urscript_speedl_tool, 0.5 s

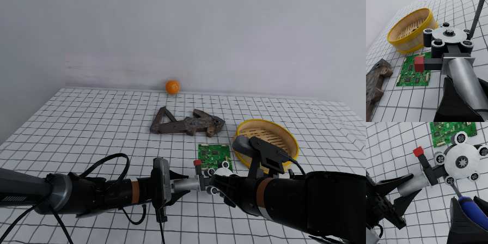R 116 352 161, -18 88 44, 93 30 -22, 20. L 20 423 213, 86 39 33, 13 46 -88, 29. Camera 512, 3 68 74, 100 -4 0

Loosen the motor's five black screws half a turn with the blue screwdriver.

speedl(in_tool([0.001, 0.000, 0.000, 0.00, 0.00, 0.00]), a=5) # right
rq_move(255) # right
speedl(in_tool([0.000, 0.000, 0.000, 0.00, 0.00, 0.00]), a=5) # left
rq_move(255) # left
